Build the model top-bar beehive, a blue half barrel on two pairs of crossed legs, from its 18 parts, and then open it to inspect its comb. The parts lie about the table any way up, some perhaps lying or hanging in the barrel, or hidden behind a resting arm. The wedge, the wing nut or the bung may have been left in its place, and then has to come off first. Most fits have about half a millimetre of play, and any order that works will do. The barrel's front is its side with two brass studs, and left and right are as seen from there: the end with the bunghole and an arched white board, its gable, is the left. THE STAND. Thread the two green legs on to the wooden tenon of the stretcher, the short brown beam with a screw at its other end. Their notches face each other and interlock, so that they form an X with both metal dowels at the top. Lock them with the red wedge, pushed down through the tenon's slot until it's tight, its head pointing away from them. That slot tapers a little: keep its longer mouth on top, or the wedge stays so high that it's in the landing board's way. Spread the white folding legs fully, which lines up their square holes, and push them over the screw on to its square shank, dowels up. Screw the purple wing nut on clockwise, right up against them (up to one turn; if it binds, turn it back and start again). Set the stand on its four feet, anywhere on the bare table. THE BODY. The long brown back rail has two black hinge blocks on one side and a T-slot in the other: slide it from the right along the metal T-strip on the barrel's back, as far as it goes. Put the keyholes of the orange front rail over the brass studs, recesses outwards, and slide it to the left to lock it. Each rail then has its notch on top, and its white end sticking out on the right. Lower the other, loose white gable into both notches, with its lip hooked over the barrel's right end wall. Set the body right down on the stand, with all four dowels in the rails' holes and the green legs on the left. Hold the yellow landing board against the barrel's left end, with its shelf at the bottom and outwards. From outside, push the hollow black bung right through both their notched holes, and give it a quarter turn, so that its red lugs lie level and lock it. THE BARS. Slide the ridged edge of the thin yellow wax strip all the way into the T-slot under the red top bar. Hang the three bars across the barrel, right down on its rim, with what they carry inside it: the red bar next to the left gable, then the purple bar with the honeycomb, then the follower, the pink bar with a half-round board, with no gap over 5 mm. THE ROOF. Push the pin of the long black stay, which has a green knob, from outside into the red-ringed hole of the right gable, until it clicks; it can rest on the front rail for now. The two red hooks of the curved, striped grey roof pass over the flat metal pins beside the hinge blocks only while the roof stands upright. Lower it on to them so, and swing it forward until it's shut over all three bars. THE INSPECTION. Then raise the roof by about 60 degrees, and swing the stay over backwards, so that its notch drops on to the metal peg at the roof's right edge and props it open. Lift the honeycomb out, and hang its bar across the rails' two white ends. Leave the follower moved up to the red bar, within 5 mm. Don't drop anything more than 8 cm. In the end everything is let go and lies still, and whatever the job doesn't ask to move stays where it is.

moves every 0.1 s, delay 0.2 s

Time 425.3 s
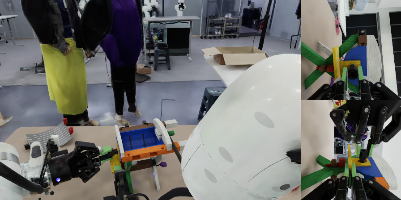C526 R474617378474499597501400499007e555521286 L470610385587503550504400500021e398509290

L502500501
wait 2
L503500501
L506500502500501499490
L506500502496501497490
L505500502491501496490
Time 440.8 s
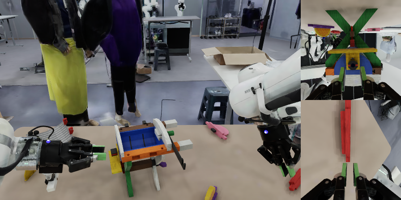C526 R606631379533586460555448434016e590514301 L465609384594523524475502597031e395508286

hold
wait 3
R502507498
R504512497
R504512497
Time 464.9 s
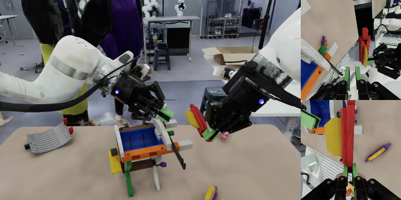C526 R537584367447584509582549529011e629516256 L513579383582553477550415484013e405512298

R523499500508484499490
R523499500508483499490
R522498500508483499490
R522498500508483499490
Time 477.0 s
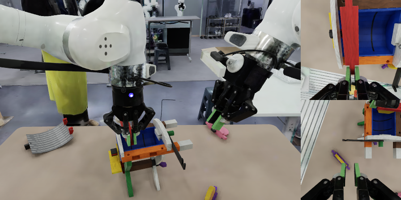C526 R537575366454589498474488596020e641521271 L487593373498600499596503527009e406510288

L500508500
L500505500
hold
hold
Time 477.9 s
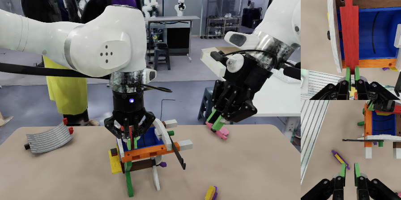C526 R537575366454589498474488596020e641521271 L487597373498600499597502526009e406510289

L499506500
L500507500
L500506500
L500503500
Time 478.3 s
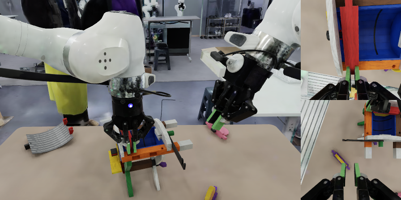C526 R537575366454589498474488596020e641521271 L486599373498600499597502526009e406509288

hold
hold
hold
L500501500500501500514
L500501500500501500505
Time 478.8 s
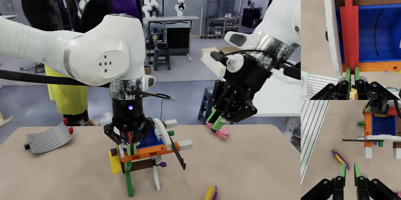C526 R537575366454589498474488596020e641521271 L486600373498600499597502526009e406510288

L500501500500500500505
hold
hold
hold
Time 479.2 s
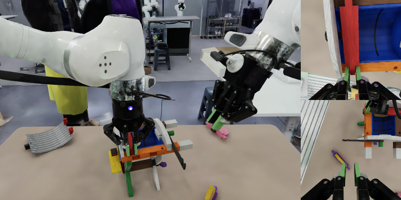C526 R537575366454589498474488596020e641521271 L486600373498600500597502525014e406510288

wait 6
L500499500
L500492500
L500484500
L499480499
L499481498
L499490499
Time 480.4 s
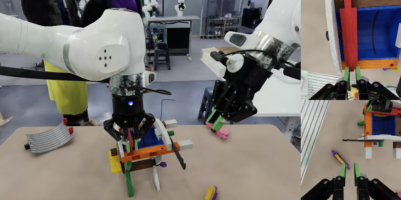C526 R537575366454589498474488596020e641521271 L487595373498600500597502525014e406509288

L499497500
hold
hold
hold
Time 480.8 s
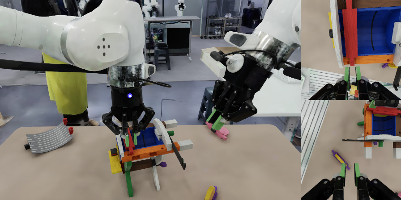C526 R537575366454589498474488596020e641521271 L486592373498600500597502525014e406509287

hold
R510496505 L513500492502504501500
R519491510 L525499484504508503500
R526487513 L533499479506510504500
R517491508 L520499489504506503500
R514493508 L518498491503506501500
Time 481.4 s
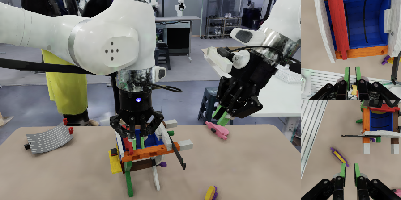C526 R544572370453588499474488596020e642521271 L495592366496600505599504515014e407509287

R517492510 L523496488504509501500
R524488514 L533494481506510501500
R517491509 L521496489504506501500
R515493508 L520496493503506500505
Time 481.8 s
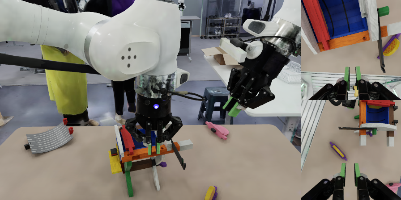C526 R551568374453588499474488596020e643522271 L505591360495599511600504503014e409510287

R517492510 L525495491504508500505
R524488514 L534493483505509499500
R517491509 L521495489503505500500
R515492509 L520495493503506499500
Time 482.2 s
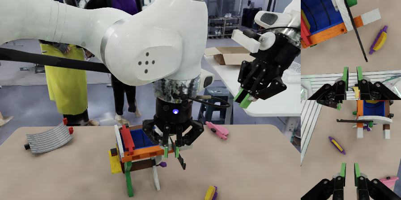C526 R559564378453588499474488596020e642522271 L516589355498599517600504492019e412511288

R517491511 L526494491503508499500
R523487514 L534493484504510498500
R515491508 L522496491503506499500
R504497503 L522498495502506498507
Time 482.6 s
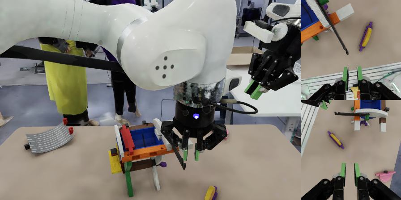C526 R567561382453588499475488596020e642522272 L526586350502598521598502480019e415512289

L529500494501509498507
L537500490501511498506
L524500495501507499500
L516510504499507500500
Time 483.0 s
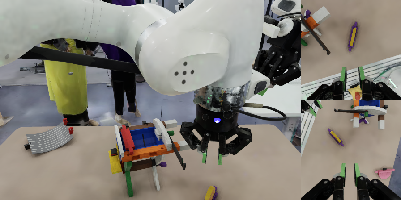C526 R568560383454589498474488596020e642521273 L538587347508597522595500468026e419514292

L516522509498509501500
L523530510496510501500
L513530512496508502500
L501527513496505503500
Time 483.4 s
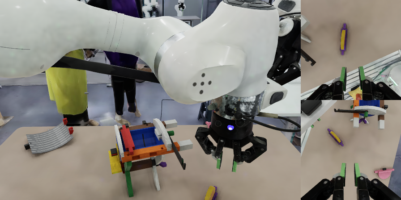C526 R568560383454589498474488596020e642521273 L545595349510598518590499456027e425517299

L494529514496504504500
L498521509497503502500
L497521508497502502500
L491523508496502503500
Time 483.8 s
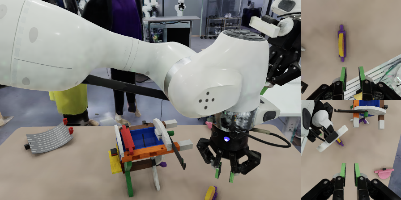C526 R568560383454589498474488596020e641521273 L545607354506599511587500451027e429522306

L489529510495502504500
L494523509497502503500
L496515505498501502500
L496512503
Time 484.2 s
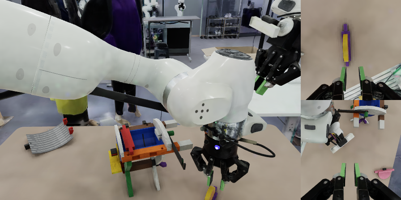C526 R568560383454589498474488596020e641521273 L541617358502600506586501448027e431525310

L495513504498500501500
L497512503
L498509502499501501500
L498507501
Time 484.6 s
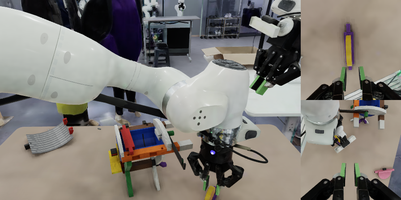C526 R568560383454589498474488596020e641521273 L539622359501600503585501448027e432527312

L498506501
L498506502500500501500
L498507502
L499506502499501501500
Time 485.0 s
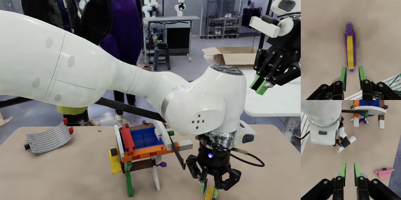C526 R568560383454589498474488596020e641521273 L538625359500600503585502448027e433528313

L500502502
hold
hold
hold
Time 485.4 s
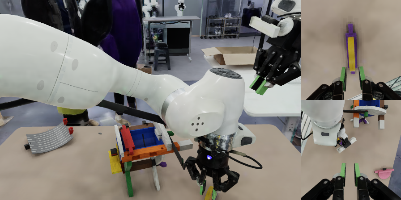C526 R568560383454589498474488596020e641521273 L538627360499600502585502447027e433529314

hold
L500507499
L500513499499500500500
L501513500
L501509501
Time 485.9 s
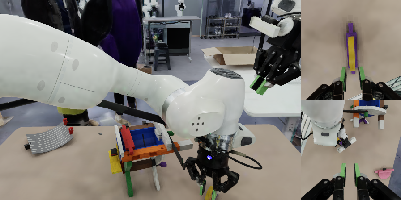C526 R568560383454589498474488596020e641521273 L538629359498600501585502447027e433529314

L500507500
L500509500
L501507501
L501505502
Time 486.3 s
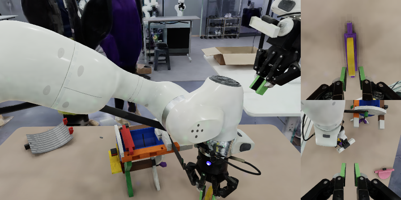C526 R568560383454589498474488596020e641521273 L538632359499600500585501447027e434530315

L500505501
L500508501
L500508501
L501504501
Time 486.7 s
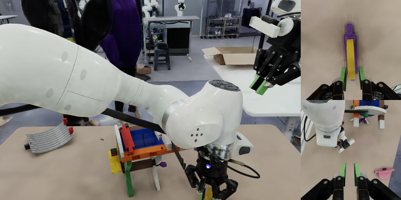C526 R568560383454589498474488596020e641521273 L538634359499600500585501447027e435531315

hold
L500500501500500500473
L500500501500500500473
L500500501500500500476
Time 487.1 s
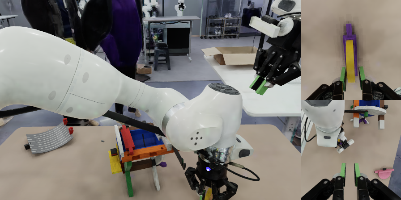C526 R568560383454589498474488596020e641521273 L538636359499600500585501447024e435531316

L500500500500500500486
L500500500500500500488
L500500500500500500488
L500500500500500500488
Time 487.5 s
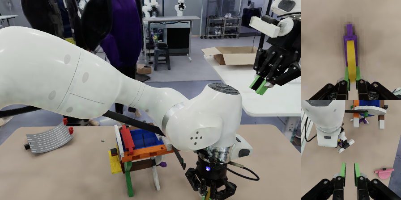C526 R568560383454589498474488596020e641521273 L538636360499600500585501447012e435531316

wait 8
L504489500499500499490
L508477499499501497490
L520474498497503491490
L528481496496504487490
L520494499497503490490
L514487501499503490490
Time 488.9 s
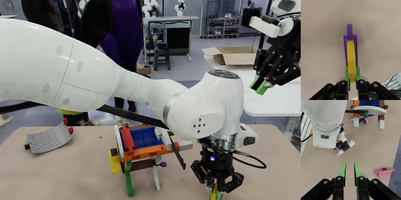C526 R568560383454589498474488596020e641521273 L546626358510599497582489444012e433530315

L515472501499504485490
L508478501499503489490
L498480503500501491490
L501474504501501489490
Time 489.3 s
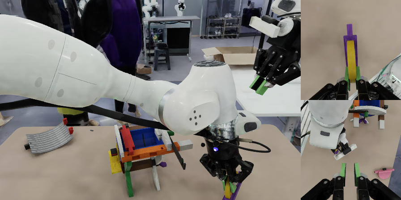C526 R568560383454589498474488596020e641521273 L551619360526596494576476440012e430528315

L497468505502501488490
R499501500496504500500 L488471505502499490490
R498502500492508499500 L490472504502498489490
R497503501490508499500 L485469506502498489490
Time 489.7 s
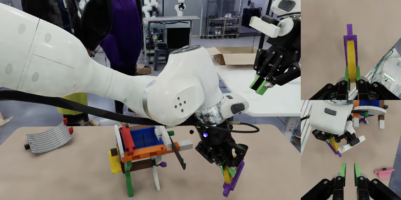C526 R568560383454589498476490597020e640520274 L551607362540591496572465440012e422522311

R496502501491508499500 L481470505501496490490
R497502500491509500500 L480472505501495490490
R497502500491509500500 L478474504501495490490
R497503500490508499500 L476474502500494490490
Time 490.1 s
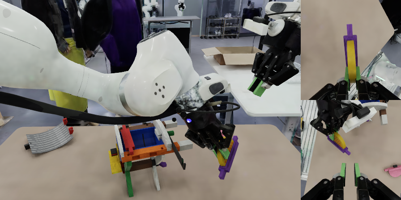C526 R566561383454588491489504599020e635518276 L544594365554584500569456443012e415515301

R497503501490508499500 L474476501499493490490
R496502501490508499500 L475479501500493491490
R497503501489510499500 L474480499498491491490
R497503501488511498500 L472481497496490490490
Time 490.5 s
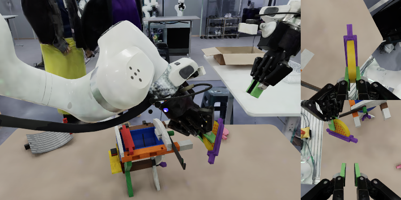C526 R565563383454587484502519598020e630515279 L534584366565576505567446450012e409510286

R497502501492507498500 L478488496497493493490
R497502501491507499500 L480490493495493492490
R497503500487511499500 L480489492492490491490
R497505501485512498500 L483492494495494494490
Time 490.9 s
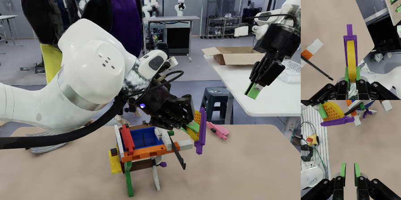C526 R564564383453586478516533593020e624513282 L526577364573568509566434463012e406509272

R495504501485512496500 L493498495
R495504501485512496500 L502502501
R497504501485511497500 L500502504
R497504501485511497500
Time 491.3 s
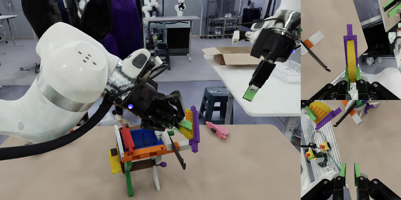C526 R563566383452582469532549581020e615512287 L522575362576564510563429469012e404509266

R496504501486512497500
R495504502486511496500
R496505501485511497500e539511519
R499507502482512498500
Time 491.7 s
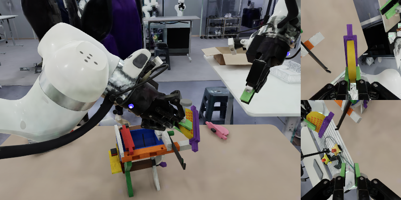C526 R560567382451577460549562561020e605512293 L522575363576564510563429469012e404509267

R502506502483511497500
R496501500485509494500
R493504500485510495500
R497508502484510496500
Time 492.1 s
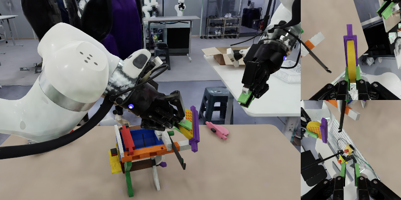C526 R559569383446568451560572534020e616516301 L522575363576564510564429469012e404509267

R498506501483510496500
R495505501483509496500
R495505501484510496500
R496505501484509496500
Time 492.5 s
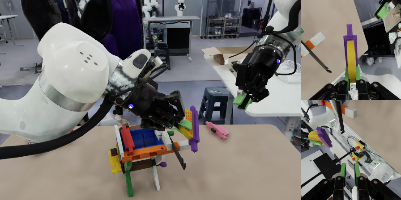C526 R558572383442559444568573507020e620520307 L522575363576564510564429469012e404509267

R496506501483508496500
R494506501482508496500
R495506501482509496500
R496505501483508496500e511511510
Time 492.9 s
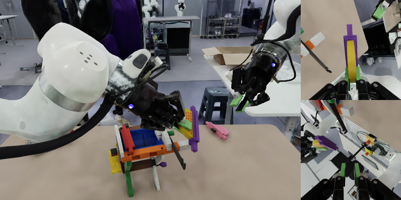C526 R556573383437548439571567480020e623524311 L522575363576564510564429469012e404509267

R495505500483508496500e511511509
R494506501482507496500
R495506500482507496500
R494506500482506496500
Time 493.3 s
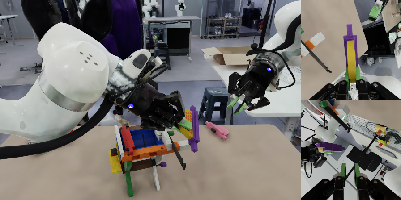C526 R555575383432536436571555456020e626528315 L522575363576564510564429469012e404509267

R493506500482507496500
R494506501482506497500
R494506501482506497500
R494506501481506497500
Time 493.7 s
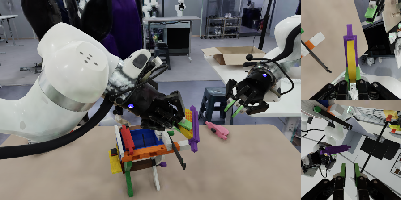C526 R553576383427523436568537437020e628531317 L522575363576564510564429469012e404509267

R493506500481506497500
R493506500481505497500
R493506500481505498500e510510504
R495504500489503499500e509508503
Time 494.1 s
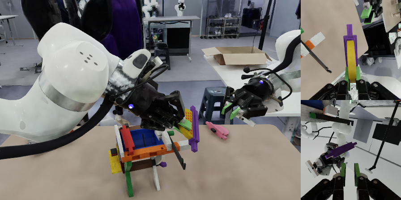C526 R551577383422509438563515424020e630533319 L522575363576564510564429469012e404509267

R498503500497501500500
hold
R497502499
R499504498
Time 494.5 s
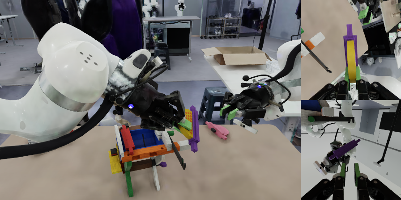C526 R550577384421504439561508421020e632535319 L522575363576564510564429469012e404509267

R500504499
R499503499
R499502500
R499502500
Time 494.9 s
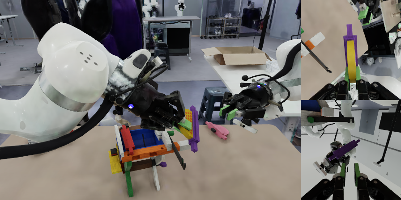C526 R550578383421504439561507421020e633535319 L522575363576564510564429469012e404509267

R499502500
R499502499
R499502499
R499502500
R499502500
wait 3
R498503500491501499500
R495503500483503499500
R494503501481504500500
R494503501481504499500
R494500501481504499500
R493501501481504500500
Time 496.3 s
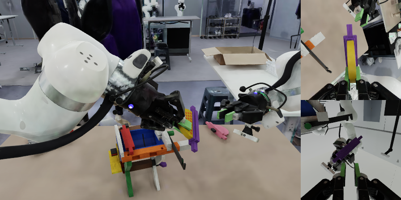C526 R548579383418490443558485420020e634537320 L522575363576564510564429469012e404509267

R494502500481503501500
R494500501481502501500e511507499
R494500501481502501500e511508499
R494500501481503502500
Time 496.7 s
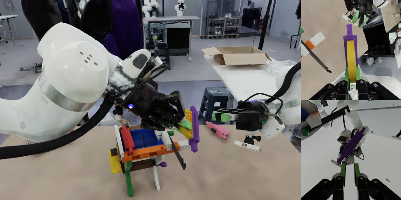C526 R545580383416475452555462425020e636538320 L522575363576564510564429469012e404509267

R494500500481502502500
R492500500481502502500
R493499501481501503500
R494500501481501504500
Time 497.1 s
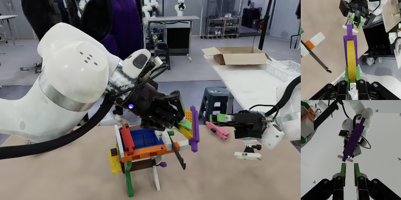C526 R542579384416461463554444437020e639540320 L522575363576564510564429469012e404509267

R494499501482501505500e511510500
R493499501482500506500e511510500
R494498501481500506500
R493499501481500506500
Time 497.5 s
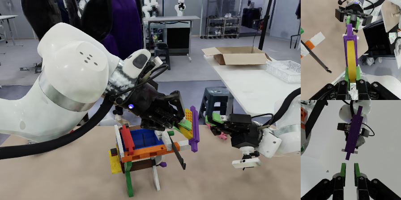C526 R540579384419446476558433454020e641542320 L522575363576564510564429469012e404509267

R492497500488501503500
R493495500494501502500
R495494501496500501500
R495495500496500501500
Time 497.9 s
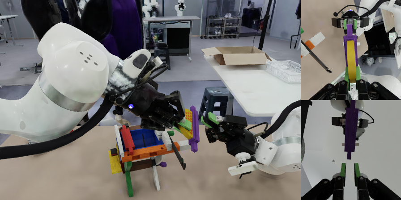C526 R537578384423438487563429467020e642544320 L522575363576564510564429469012e404509267

R494496499496500500500
R494496499497500500500
R497497500e503501498
Re505503498
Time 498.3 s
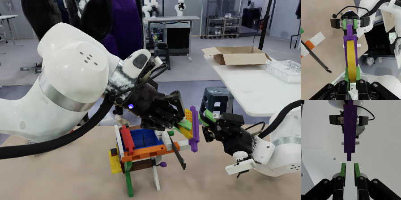C526 R534576384424436489564429471020e642543320 L522575363576564510564429469012e404509267

hold
hold
hold
hold
